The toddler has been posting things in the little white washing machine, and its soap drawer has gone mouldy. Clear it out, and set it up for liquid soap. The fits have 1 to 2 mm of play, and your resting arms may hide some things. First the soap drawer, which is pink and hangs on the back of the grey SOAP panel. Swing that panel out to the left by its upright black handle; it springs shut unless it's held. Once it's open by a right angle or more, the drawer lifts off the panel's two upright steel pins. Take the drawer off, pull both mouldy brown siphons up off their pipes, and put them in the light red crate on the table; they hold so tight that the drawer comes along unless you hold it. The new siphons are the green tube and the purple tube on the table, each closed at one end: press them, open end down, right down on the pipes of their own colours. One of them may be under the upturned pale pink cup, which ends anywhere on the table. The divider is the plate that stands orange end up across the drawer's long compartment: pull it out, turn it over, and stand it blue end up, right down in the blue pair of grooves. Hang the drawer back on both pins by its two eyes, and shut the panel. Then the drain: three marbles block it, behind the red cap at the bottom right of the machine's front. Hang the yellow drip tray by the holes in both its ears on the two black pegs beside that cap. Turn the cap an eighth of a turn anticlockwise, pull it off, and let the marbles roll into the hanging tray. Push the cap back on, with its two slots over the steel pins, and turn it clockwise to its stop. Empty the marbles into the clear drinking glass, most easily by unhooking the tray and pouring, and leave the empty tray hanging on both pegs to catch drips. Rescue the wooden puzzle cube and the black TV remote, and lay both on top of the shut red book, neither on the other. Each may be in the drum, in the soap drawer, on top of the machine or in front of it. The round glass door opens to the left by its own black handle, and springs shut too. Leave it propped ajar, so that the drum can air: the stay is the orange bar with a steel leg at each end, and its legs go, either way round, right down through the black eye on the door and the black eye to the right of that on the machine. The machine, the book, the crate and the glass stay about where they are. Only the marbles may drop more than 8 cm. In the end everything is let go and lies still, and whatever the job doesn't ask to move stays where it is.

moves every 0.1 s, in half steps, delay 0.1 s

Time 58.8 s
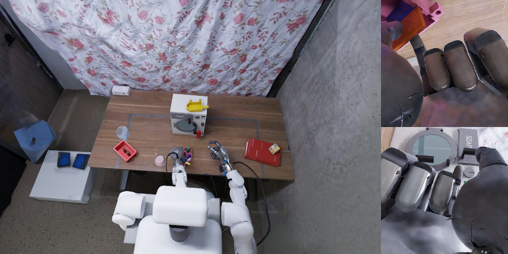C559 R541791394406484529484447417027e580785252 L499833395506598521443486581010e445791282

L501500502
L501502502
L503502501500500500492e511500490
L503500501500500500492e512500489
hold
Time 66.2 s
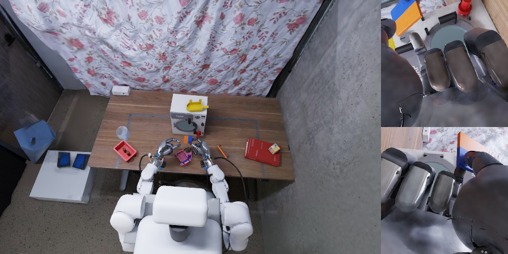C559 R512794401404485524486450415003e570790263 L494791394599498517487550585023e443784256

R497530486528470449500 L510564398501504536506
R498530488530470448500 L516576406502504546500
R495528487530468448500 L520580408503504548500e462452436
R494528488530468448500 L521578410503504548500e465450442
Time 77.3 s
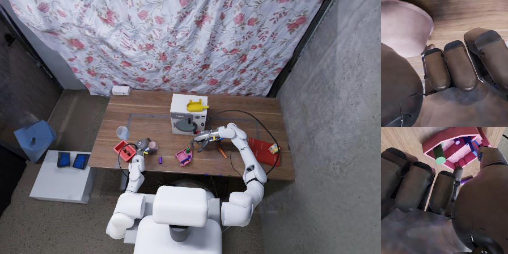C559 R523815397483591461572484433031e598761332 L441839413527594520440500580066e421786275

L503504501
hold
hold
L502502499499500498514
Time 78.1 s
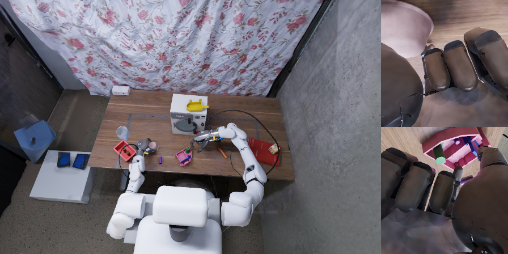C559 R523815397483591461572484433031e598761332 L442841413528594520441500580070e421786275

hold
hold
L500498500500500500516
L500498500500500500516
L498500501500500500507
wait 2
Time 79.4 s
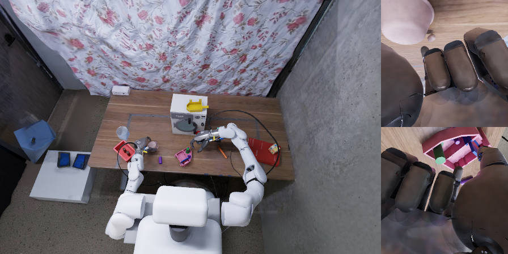C559 R523815397483591461572484433031e598761332 L441833413528594520442500581081e419784274

L500474466513534529493
L503492462519544535493
L503506458518548538492
L500512457517546541495
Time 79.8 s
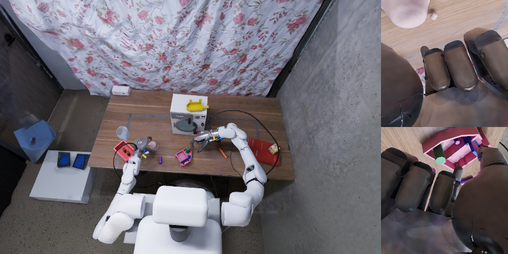C559 R523815397483591461572484433031e598761332 L442826407514595527467479592075e408777269

L501510459519546540493
L503508458518546538495
L501508459516546539493
L503506458516546539495
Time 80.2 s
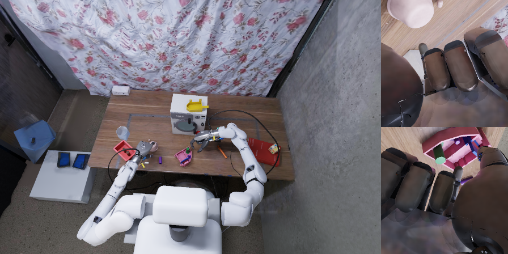C559 R523815397483591461572484433031e598761332 L444827400498592539507462592064e395766267

L504506460518546538494
L504506460519548540495
L504506460519548540493
L506506459518546538495
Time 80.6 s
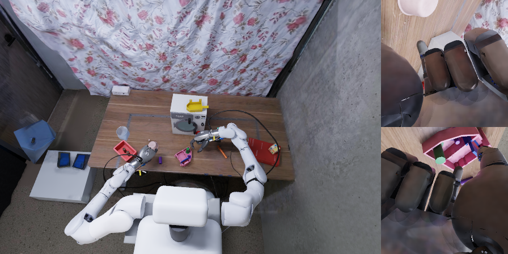C559 R523815397483591461572484433031e598761332 L445827392489584554548457576053e386755270

L506506459518546538494
L508504460518548538500e470442525
L508502460518548538493e474446525
L508502460518548538495
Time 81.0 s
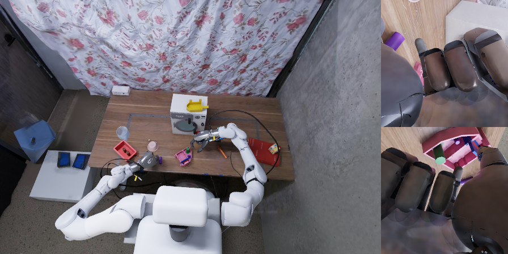C559 R523815397483591461572484433031e598761332 L446827384488572569581467549042e380745274

L509514461518546538500
L509526461519546537500
L512542458519548535500e498500510
L513554455517548536500e502512508
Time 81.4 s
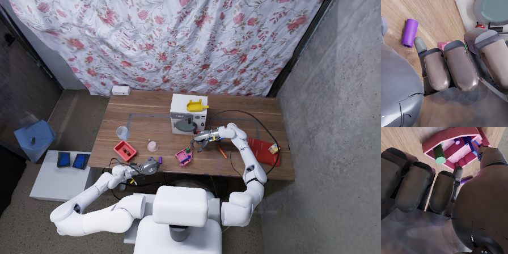C559 R523815397483591461572484433031e598761332 L447829379494559580597485519038e377737278

L508532476508526520500
L505508493500508504500
hold
hold
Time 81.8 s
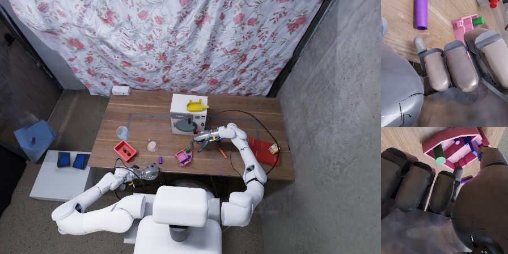C559 R523815397483591461572484433031e598761332 L449836373502553585600500498038e377739279

L501502497
L501502497
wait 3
L515478517498494501500
L533456533496488500500
L546468546497486499500e511538521
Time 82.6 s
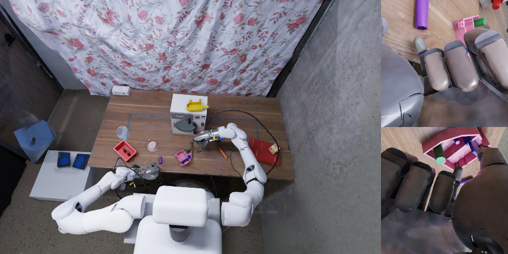C559 R523815397483591461572484433031e598761332 L450835374499556583600501501038e378740280

L546500548496486500500e520564526
L540528538496490497500
L533540533498494496500
L515544517
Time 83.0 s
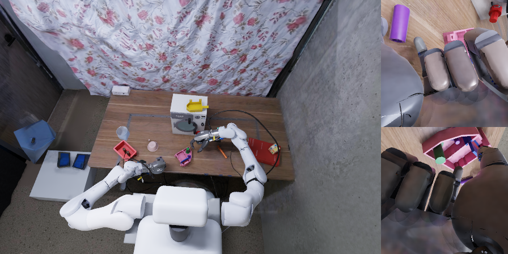C559 R523815397483591461572484433031e598761332 L457834382493558581600500508038e380747285

L506534508
L502518504
L500508500
L497506499500498500472
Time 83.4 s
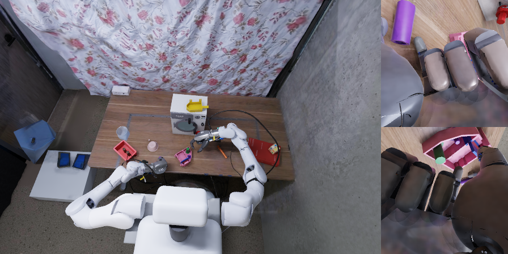C559 R523815397483591461572484433032e598761332 L459841384492559581600500510038e383753287

L497506499500498500472
L499502498500500500494
L499502498501500502494
L499502498501500502494
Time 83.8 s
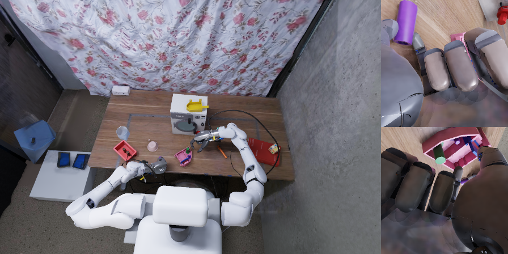C559 R523815397483591461572484433032e598761332 L459841384492559580599500510018e383754287

hold
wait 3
L500476500
L502450499
R478466500493510495500 L512434505512502494490
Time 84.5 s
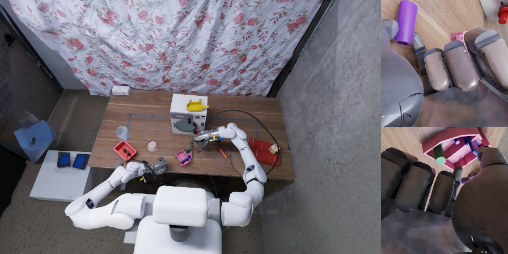C559 R523815397483591461572484433032e598761332 L459840383491559580599501511018e382752286

R456432498485520488500 L520434508523506488490
R430428491479526486500e518484500 L530448498534510482490
R418446491476530483500e504480516 L539452498544512477490
R411466485471532479500 L543462491547510473490
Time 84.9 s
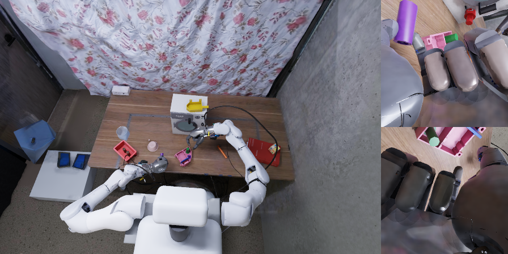C559 R513804398483586452557469424032e599760332 L464826385501541591599489504018e382750280

R403468487470536477500 L544464493547510473490
R398468486468536478500 L545464495547512473490
R399466487469536480500e433458571 L544460502549512472490
R400466489469536480500e424438578 L546458505550512471490
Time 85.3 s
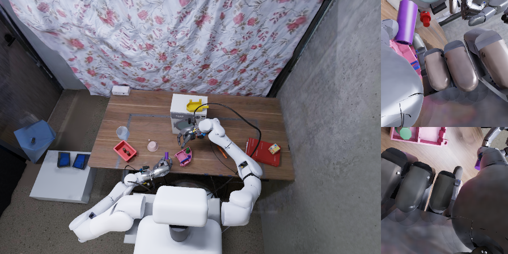C559 R495799396480576438528444422032e590757340 L473818383514506599595472488018e390762272

R405470495471536475500 L547456507551512473490
R442480497483520484500 L528476510528506485490
R480492497497504495500 L508492511507500496490
R504504503 L498494505
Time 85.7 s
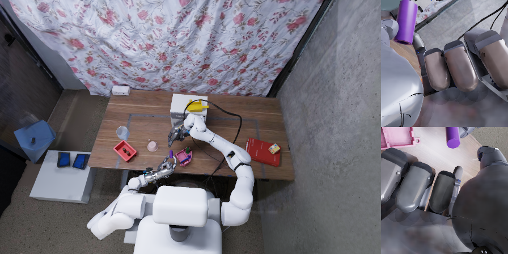C559 R480793395476568431507430429032e576748351 L481812383519478596589463474018e402775275

R503504501 L497494504
L498494505
L498494505
L499494503
L499496503
hold
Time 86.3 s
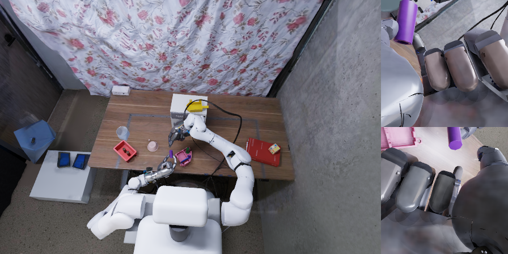C559 R480793395476568431506430429032e577749351 L480812384519478596589464474018e402775275

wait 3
R506532495496482518500
R513562491493466533500
R517574485492478527500
R507558478495488516500e519520481
R494532471497494508500e519502493
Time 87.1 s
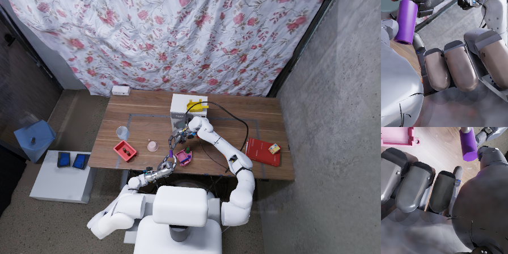C559 R482803394477563425527431433032e580755346 L480812384519478596589464474018e402775275

R500526478
R497510486
R495502491
R498500496498500501476
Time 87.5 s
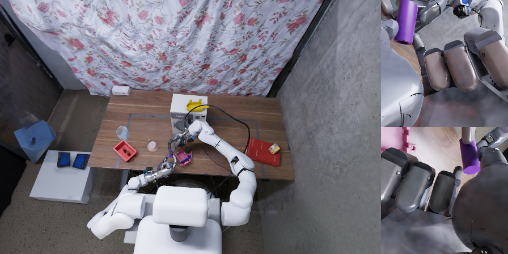C559 R481808389477561424532431435032e582756345 L480812384519478596589464474018e402775275

R499500498498500501476
R498500501500500500494
R498500501500500500494
R501500502500500500494
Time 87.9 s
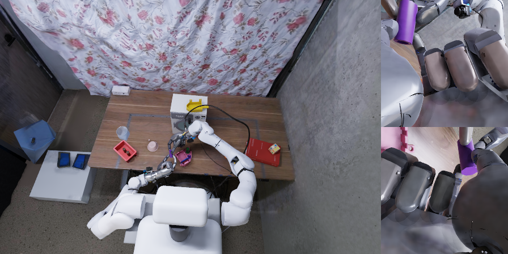C559 R481807389477561424532431435018e582756345 L480812384519478596589464474018e402775275

hold
hold
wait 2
R500500500500500500514
R500500500500500500506
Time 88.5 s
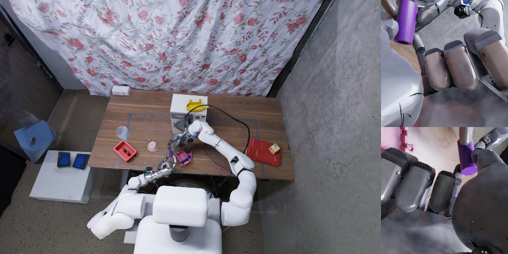C559 R481807389477561424532431435019e582756345 L480812384519478596589464474018e402775275

hold
hold
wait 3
R499500498500500500513
R500500500500500500513
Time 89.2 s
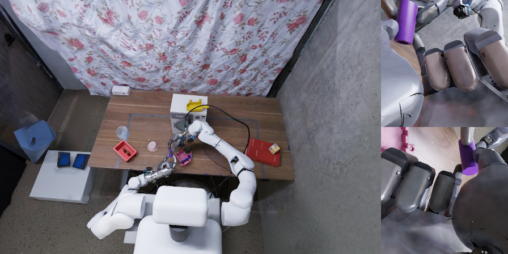C559 R481808389477561424532431435024e582756345 L480812384519478596589464474018e402775275

R500500500500500500506
hold
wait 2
R498494505
R497488511
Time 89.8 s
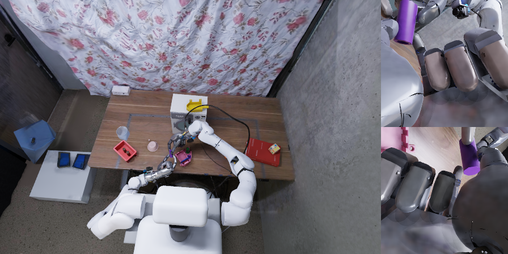C559 R481808389477561424532431435031e582756345 L480811384519478596589463474018e402775275

R498490510
R499494503
R500498500500500500477
R500498500500500500477
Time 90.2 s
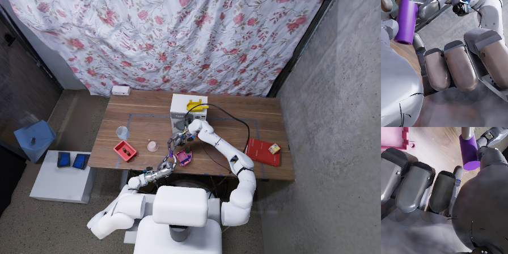C559 R481806390477561424532431435025e581755346 L480812384519478596589464474018e402775275

R499500503500500500494
R501500502500500500494
R501500502500500500494
hold
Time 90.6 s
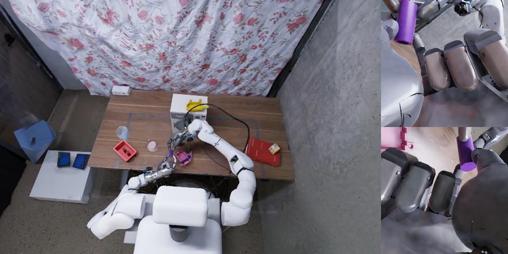C559 R480806390477560424532431436018e581755346 L480812384519478596589464474018e402775275

hold
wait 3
L502498499502500499518
L502498499502500499518
L502500499500500500511
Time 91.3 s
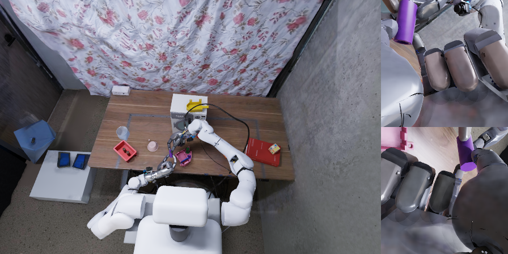C559 R480806390477561424532431436018e581755346 L480811384519477596589463474024e402775275

L498506501
hold
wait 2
L493508474
L488514447
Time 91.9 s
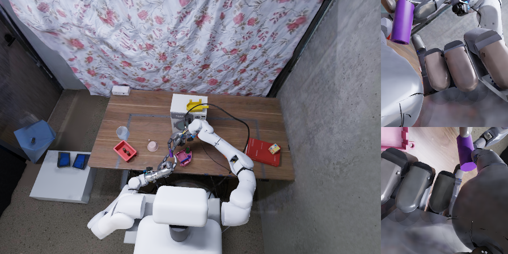C559 R481806390477561424532431435018e581755346 L480811383519477595589463474030e402775274

L498520445485496497500
L507522458470492491500
R534494505524488508490e552490487 L526514480457490486500
R569488511549478515490e593492463 L537512497447488485500
